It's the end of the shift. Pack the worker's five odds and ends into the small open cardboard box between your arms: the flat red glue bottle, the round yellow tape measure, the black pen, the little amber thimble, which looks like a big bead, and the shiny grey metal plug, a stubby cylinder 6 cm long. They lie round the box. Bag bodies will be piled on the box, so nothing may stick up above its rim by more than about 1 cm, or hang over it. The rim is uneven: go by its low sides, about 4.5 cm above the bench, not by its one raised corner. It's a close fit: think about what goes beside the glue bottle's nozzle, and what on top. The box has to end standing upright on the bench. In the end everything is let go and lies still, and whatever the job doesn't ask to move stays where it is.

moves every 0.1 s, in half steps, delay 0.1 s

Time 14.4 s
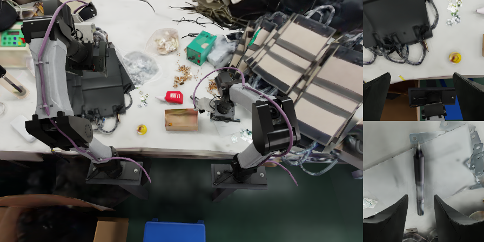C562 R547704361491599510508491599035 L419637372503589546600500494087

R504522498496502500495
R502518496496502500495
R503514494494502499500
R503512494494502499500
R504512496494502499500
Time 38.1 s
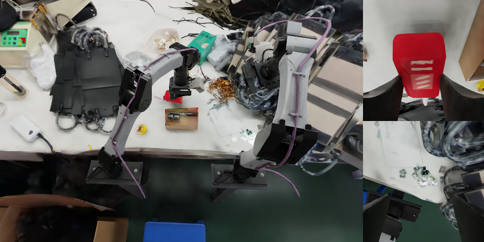C562 R567649361488593535595500531086 L487697389497600492495492400048

L559396372511500489490
L546406361505498493490
L537416376505494493490
L530420387505492492490
L531450417509492489490
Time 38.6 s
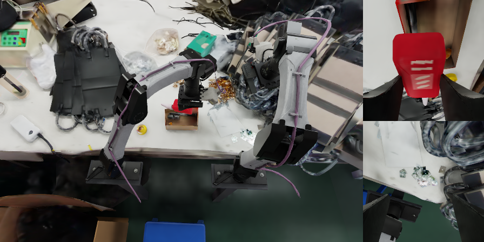C562 R567649361488593535595500531086 L499683365499600495489495401047

L531476439509492487490
L514518475504490496490
L496544500498490504490
L491532507498492504490
L494522505500494504490
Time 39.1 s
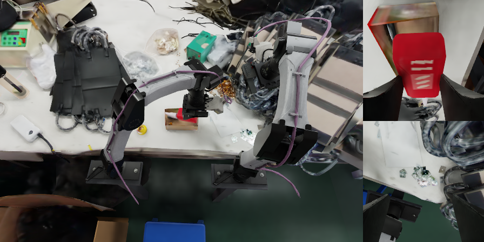C562 R567649361488593535595500531086 L502686357501600496490496401047

L496508500
hold
L500494500
L500494500
L500494500
L500494500
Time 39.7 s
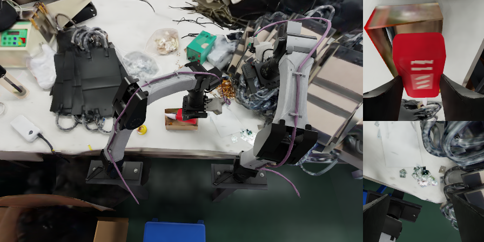C562 R567649361488593535595500531086 L502689357499600495491495401047

L500494500
L498494502
L498494502
L498496502
L500496500
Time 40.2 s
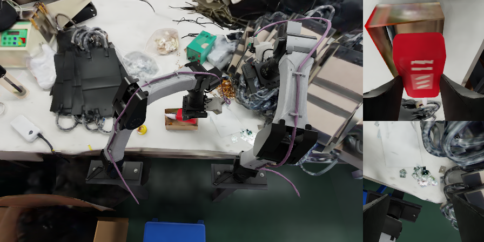C562 R567649361488593535595500531086 L502689357499600495493495400047

L500496500
L500494500
L500494500
L500512502498500498490
L498530502496498498490
L500544502494498499490
L500550502492498501490
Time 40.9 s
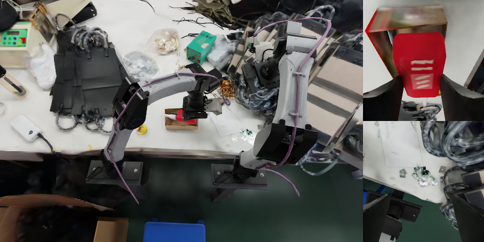C562 R567649361488593535595500531086 L502691358500600496493496400047

L502552502492498501490
L502558500490498501490
L502556498490498503490
L502550496490500503490
L502538496492500503504
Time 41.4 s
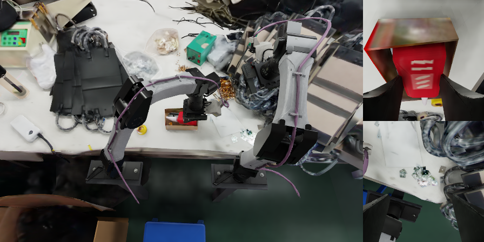C562 R567649361488593535595500531086 L503698359501600496494496400047

L502530496492500503500
L500526496492500503500
L499526494492500503500
L499524494492500503500
L497524494492500503500
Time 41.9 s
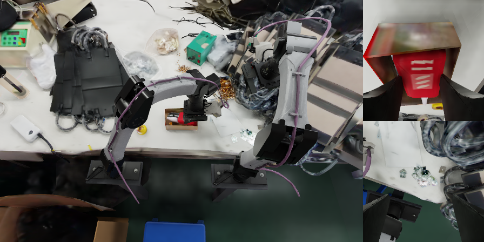C562 R567649361488593535595500531086 L503700359502600496494496400047

L499522494492500503500
L500520496492500503500
L500512498
hold
hold
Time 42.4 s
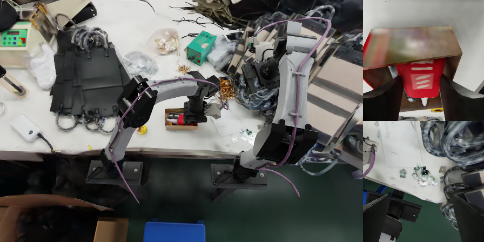C562 R567649361488593535595500531086 L503703359500600493495493400047

hold
L507488505502500496514
L513476509505500493507
L517456511507500491500
L521436514511502487500
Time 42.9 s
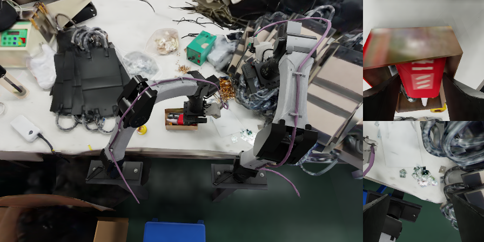C562 R567649361488593535595500531086 L503702359501600493495493400056

L515426511509502489500
L504422504507502493500
L492402505511506493500
L481386510517510492500
L438406505519516492507
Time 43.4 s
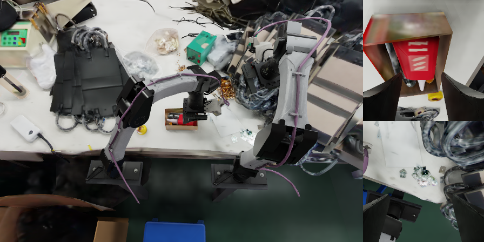C562 R567649361488593535595500531086 L501694358498600491495491401054

L398436501521520492507
L358472488520522498510
L348494483518526502507
L352500483516528503510
L356500484516528503506
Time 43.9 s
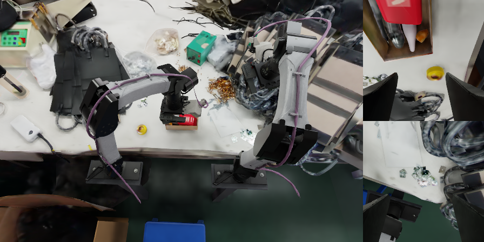C562 R567649361488593535595500531086 L478687354501600497486497401068

L373498489516528503500
L385500490516528503500
L415518497514526501500
L440534499512522503500
L467550495503518506500
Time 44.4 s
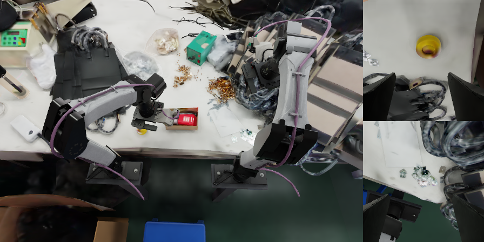C562 R567649361488593535595500531086 L455690351502600503476503403073

L481556490495512507500
L489540493496508504500
L492528495496506504500
L496512496
L498506498
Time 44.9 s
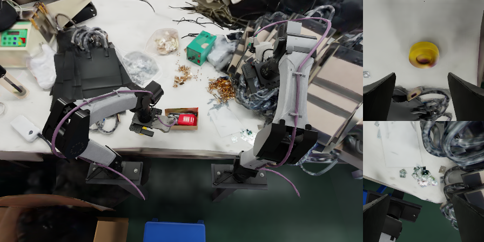C562 R567649361488593535595500531086 L452699350500600501471501404073

L496504496
L496504496
L496504496
hold
hold
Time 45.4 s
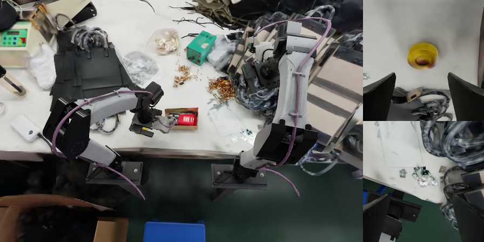C562 R567649361488593535595500531086 L452700350500600500470500405073

hold
hold
hold
L500512498
L499528494500500502500
L497536492
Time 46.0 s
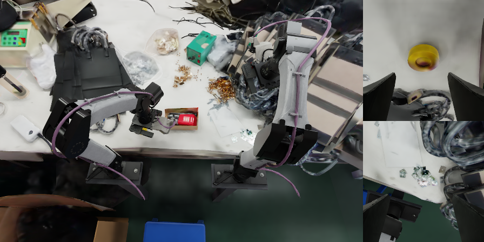C562 R567649361488593535595500531086 L452701350501600501469501405073

L499536494498498502500
L502530496
L502524496498498504500
L502518496498500504493
L500512496498498504493
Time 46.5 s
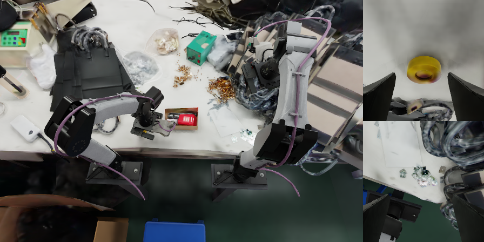C562 R567649361488593535595500531086 L452706350502600502469503405071

L497510494
L498508496
L498506496
L498506496
L498506496
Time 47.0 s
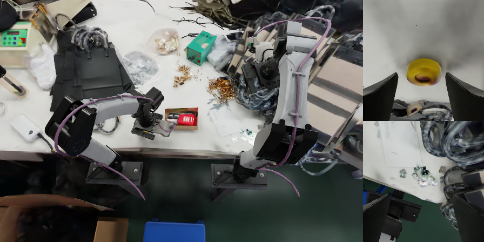C562 R567649361488593535595500531086 L452707350501600502469503405066

L498504498
L500502498
hold
hold
hold
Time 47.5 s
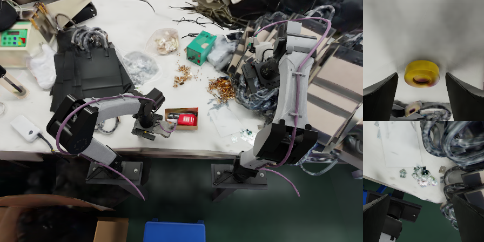C562 R567649361488593535595500531086 L452708349500600502470501405066

hold
L500500500500502500464
L500500500500502500464
L500500502500502500481
L500500502500502500485
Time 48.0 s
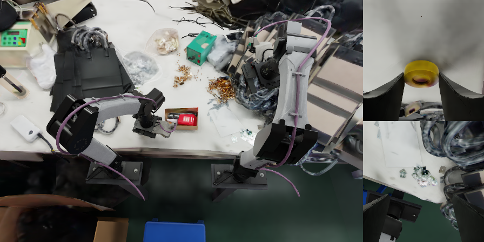C562 R567649361488593535595500531086 L452708349500600502470501405046

L509470511506502495485
L518440523511500491485
L532418519511510489490
L546404516513520489490
L573416514505526493490
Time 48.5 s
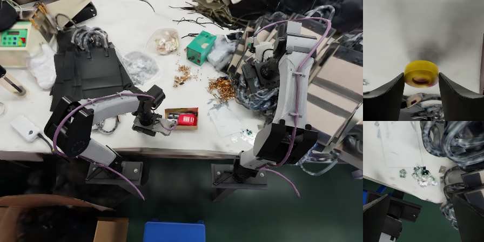C562 R567649361488593535595500531086 L453701349500600502468502405046

L600430521502530498490
L621436532502528496490
L621438530504526496490
L613440530505522493490
L607442529505520492490
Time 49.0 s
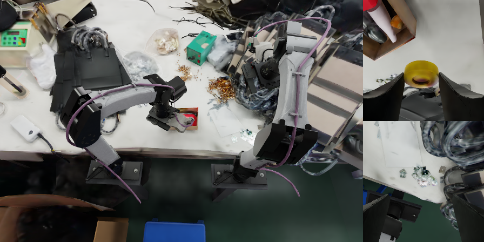C562 R567649361488593535595500531086 L474688352500600501449501414046

L589474530505516492490
L577500529507514491490
L532530519500506498490
L497544514496500504490
L487534511
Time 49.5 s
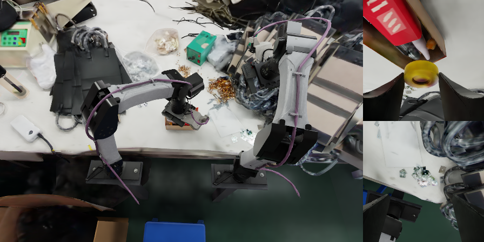C562 R567649361488593535595500531086 L488688357502600503443504418046

L486526505
L493514507
L495508507
L494506505
L494506505
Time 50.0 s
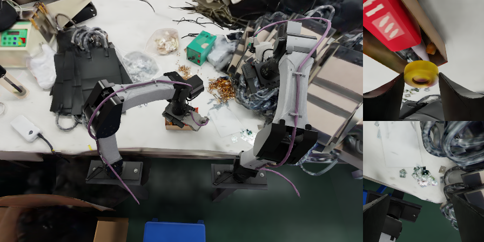C562 R567649361488593535595500531086 L487691357501600502443502418046

L494506505
L494506505
L494506505
L496504502
hold
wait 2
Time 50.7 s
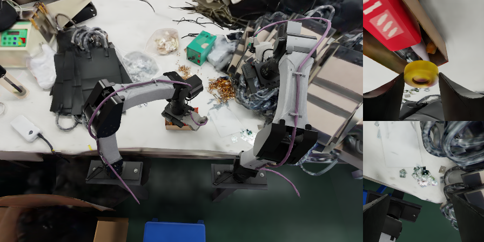C562 R567649361488593535595500531086 L486692357500600502443501418046

L502514502
L504528504
L506534503
L506534503
L506522503498500500504
